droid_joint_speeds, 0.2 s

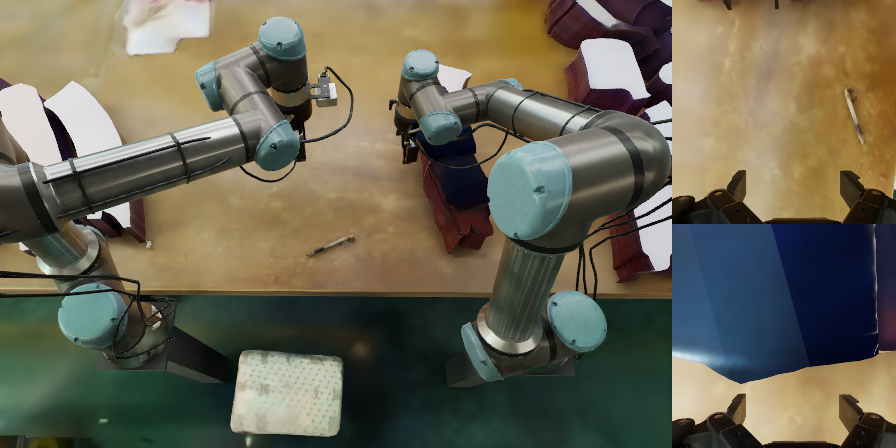R joints 107 -70 108 -128 -90 -81, 493 -180 74, 0 0 -100, -99 -14 0, 87. L joints 31 -83 97 -104 -90 -156, 393 81 242, 0 0 -100, -99 -12 0, 88. Camera -194 -20 1095, 41 2 -91, 1 -100 -1

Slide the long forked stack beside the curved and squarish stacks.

[-0.01, 0.08, 0.04, -0.13, 0.00, -0.01, 0.01, 0.00, 0.00, 0.00, 0.00, 0.00, 0.00, 0.00]
